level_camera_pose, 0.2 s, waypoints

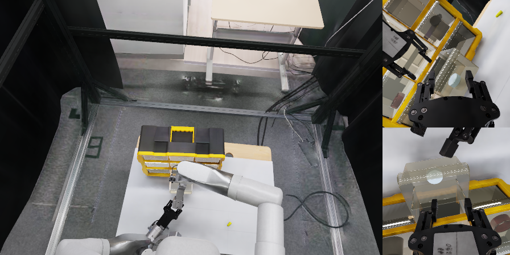R -39 1195 362, -16 98 14, -98 -17 8, 43. L -37 1241 267, 61 -6 79, 52 78 -34, 49. Camera 1346, 2 87 49, 100 -2 0
R490799341484598514402483508043 L491810317561494579552578466049

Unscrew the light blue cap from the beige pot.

R491800341488599512401488506044 L490810317560493579554576465050
